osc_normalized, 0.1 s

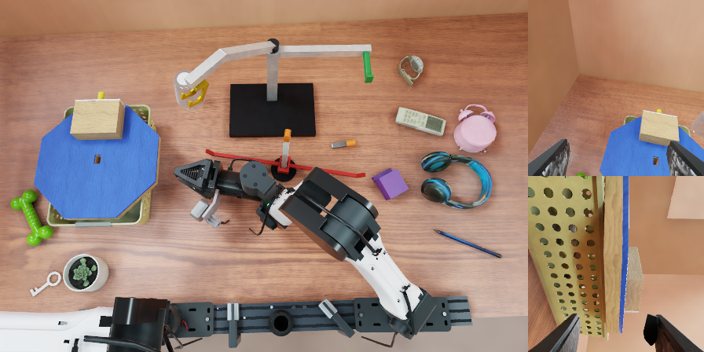R 307 218 93, 21 98 0, 0 0 100, 45. L 175 486 429, 94 19 -28, 20 -98 2, 59. Camera 33 31 895, 32 0 -95, -2 -100 -1

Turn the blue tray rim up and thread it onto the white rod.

[0.003, 0.063, -0.001, 0.000, 0.002, 0.005, 0.02, 0.000, 0.000, 0.000, 0.000, 0.000, 0.000, -0.28]
